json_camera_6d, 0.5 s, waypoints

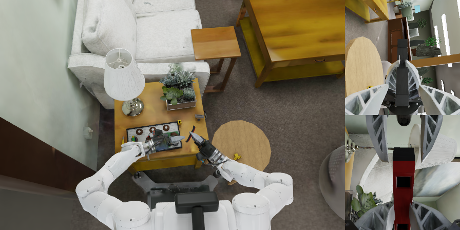R 112 101 1298, -72 -68 12, 12 -29 -95, 16. L 52 131 1280, 95 -24 19, 12 -29 -95, 36. Camera 1433, -1 -40 -92
{"right": {"position": [0.112, 0.101, 1.298], "rotation": [-0.681, 0.673, -0.288, 0.117, -0.289, -0.950], "gripper": 0.016}, "left": {"position": [0.052, 0.131, 1.280], "rotation": [-0.284, -0.927, 0.244, 0.120, -0.287, -0.950], "gripper": 0.036}}

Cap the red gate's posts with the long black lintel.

{"right": {"position": [0.113, 0.100, 1.298], "rotation": [-0.682, 0.673, -0.288, 0.117, -0.288, -0.950], "gripper": 0.001}, "left": {"position": [0.093, 0.123, 1.289], "rotation": [-0.302, -0.923, 0.240, 0.115, -0.285, -0.952], "gripper": 0.035}}
